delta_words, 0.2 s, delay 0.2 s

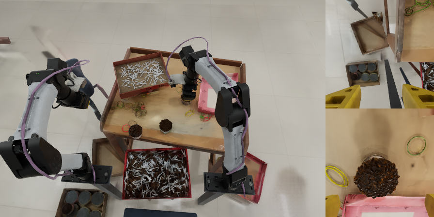R 119 768 580, -7 99 13, 3 -13 99, 83. L -355 689 442, 4 97 24, 99 0 -15, 40. Camera 881, 0 85 52, 100 0 0

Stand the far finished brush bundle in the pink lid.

R right 9 up 2 near 2 tipnear 1 cw 2 tipright 2 open 1 L right 0 open 1
